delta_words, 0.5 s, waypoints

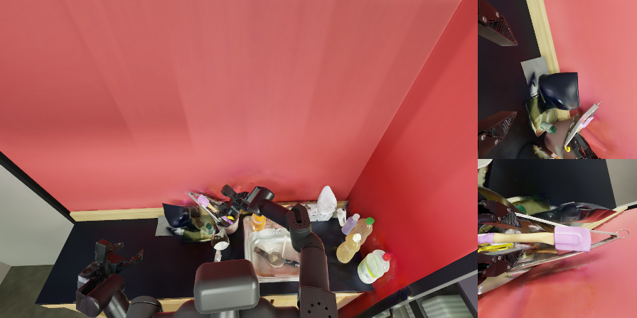R -148 1133 650, -68 71 18, 32 7 95, 35. L -519 1041 415, 25 60 76, 95 1 -32, 103. Camera 1286, -2 73 68, 100 3 0

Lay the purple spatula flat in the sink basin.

R left 12 down 16 away 2 tipaway 0 close 35
